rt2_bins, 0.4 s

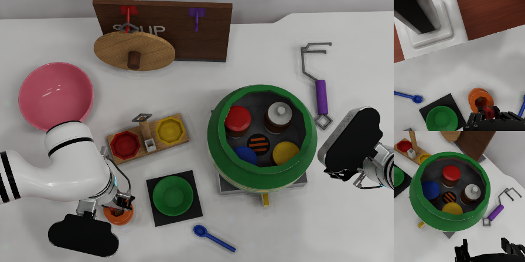R 339 -247 172, 41 13 -90, 73 -64 24, 61. L 275 157 99, 0 1 -100, 26 97 1, 23. Camera 99 11 1040, 31 -1 -95, -4 -100 0

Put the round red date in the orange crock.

0 128 128 128 128 128 128 0 128 128 126 128 128 128 177
